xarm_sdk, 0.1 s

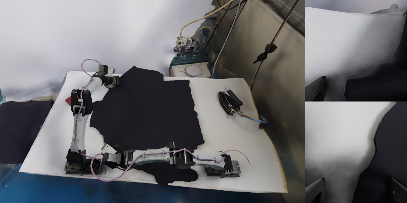R 64 244 20, 38 55 -74, 86 -50 7, 72. L 634 298 25, 56 -31 -77, -12 -95 29, 71. Camera -173 -12 992, 54 1 -84, 1 -100 -1
right.set_servo_cartesian([64.4, 244.5, 19.5, 174.3, -42.0, 63.8])
right.set_gripper_position(684)
left.set_servo_cartesian([633.7, 297.6, 24.6, 159.2, -34.6, 5.2])
left.set_gripper_position(674)

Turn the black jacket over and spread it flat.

right.set_servo_cartesian([61.7, 237.6, 10.9, 174.6, -39.3, 64.2])
right.set_gripper_position(635)
left.set_servo_cartesian([621.9, 300.1, 8.0, 159.9, -30.7, 5.3])
left.set_gripper_position(637)
